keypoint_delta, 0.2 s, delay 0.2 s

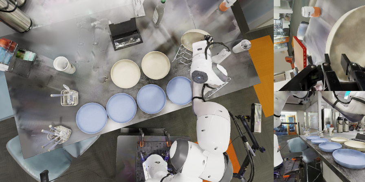R 448 748 385, 39 49 78, -23 87 -43, 28. Camera 988, 6 99 9, 100 -6 0

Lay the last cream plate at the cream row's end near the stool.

R515517537503493502502502499
